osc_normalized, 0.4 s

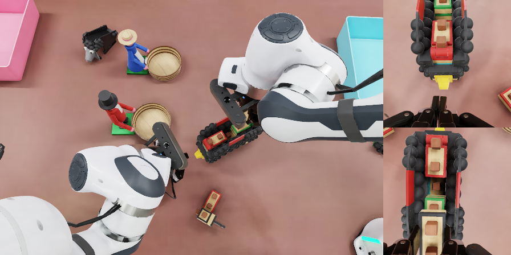R 320 -127 168, 0 0 -100, 84 54 0, 31. L 214 47 100, 32 -50 -81, -87 -49 -3, 1. Camera -4 -1 896, 36 3 -93, 3 -100 -2

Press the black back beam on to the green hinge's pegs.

[-0.001, 0.000, -0.030, 0.005, 0.003, 0.002, 1.00, 0.000, 0.000, 0.000, 0.000, 0.000, 0.000, 1.00]
